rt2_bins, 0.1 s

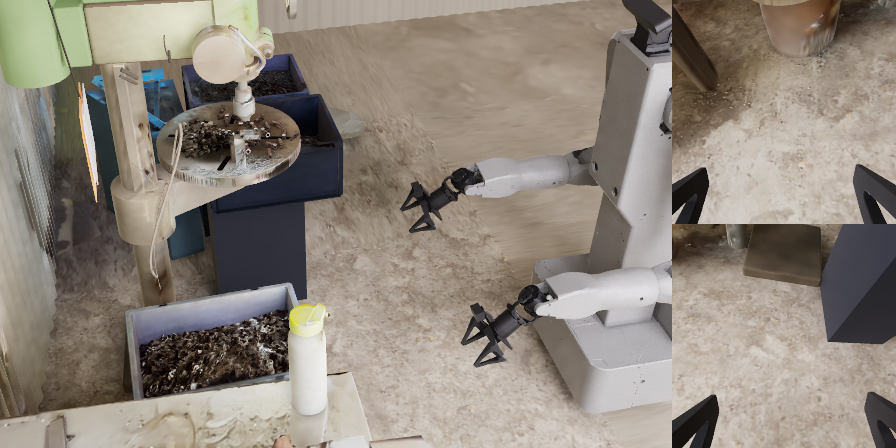R 600 -278 -391, 79 -7 -61, 2 -99 14, 89. L 589 288 -405, 77 9 -63, 0 -99 -15, 89. Base. Camera 1260 1765 1239, -16 -77 -61, -98 21 0

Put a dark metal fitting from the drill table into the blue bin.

0 128 128 128 128 128 128 2 128 128 128 128 128 128 2 129 128 128
